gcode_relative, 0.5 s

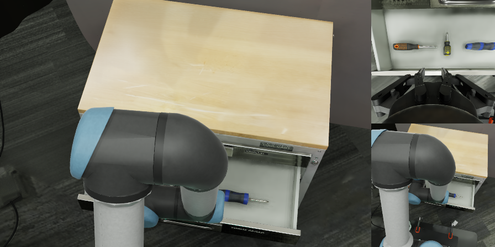R 393 169 -89, 6 0 -100, 1 -100 0, 48. Camera -178 -24 1294, 51 10 -86, 19 -98 0

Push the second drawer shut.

G91 G1 X-43.8 Y45.8 Z-28.8 A0.2 B-2.1 C0.4 S47.6
